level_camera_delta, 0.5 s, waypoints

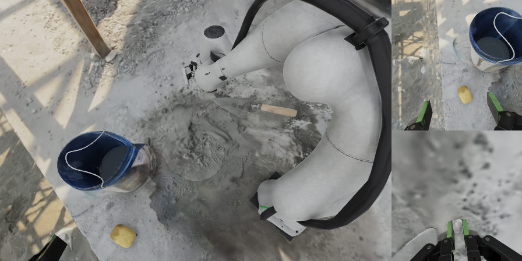R 61 841 527, 0 100 0, -31 0 95, 17. L -324 473 -99, -34 87 35, 71 0 70, 88. Camera 876, 0 94 35, 100 0 0

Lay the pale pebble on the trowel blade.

R551493466500521500483
